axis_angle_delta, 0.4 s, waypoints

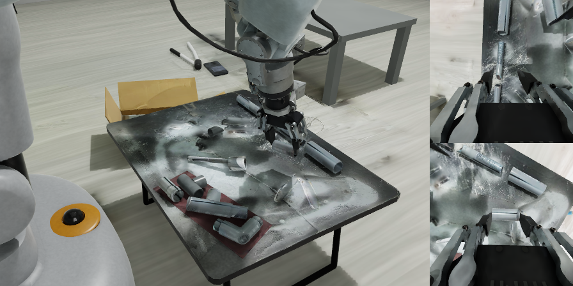R 553 -85 322, 31 9 -95, 38 -92 4, 53. L 628 44 344, 19 -26 -95, -98 -5 -18, 50. Camera 28 -651 823, 44 72 -54, 85 -52 0

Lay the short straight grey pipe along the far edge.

right position: 7.6 -10.1 -0.7; rotation: 0.13 -0.30 -0.95 17.7; gripper: 3.5
left position: -10.3 -3.3 -0.8; rotation: -0.10 0.27 0.96 22.3; gripper: 5.2
